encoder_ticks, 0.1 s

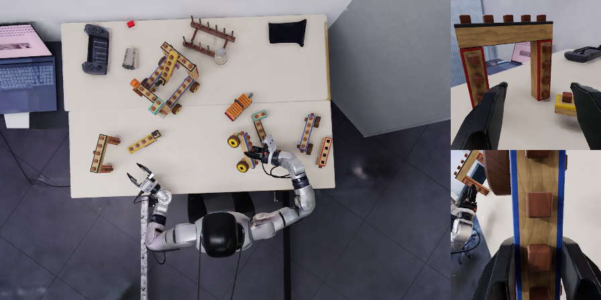R joints -36 -70 24 3 92 47 40, 291 -125 137, 32 88 -35, 56 -47 -68, 31. L joints 10 51 -18 -6 -32 -30 65, 252 362 107, 73 67 14, 68 -73 -3, 52. Camera 240 -24 1505, 5 -1 -100, -9 -100 0
1635,1255,2319,2082,3090,2583,2506,31,2164,2626,1849,1978,1685,1705,2782,52

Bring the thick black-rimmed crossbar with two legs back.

1635,1255,2319,2082,3090,2583,2506,0,2034,2575,1943,2132,1567,1810,2794,52
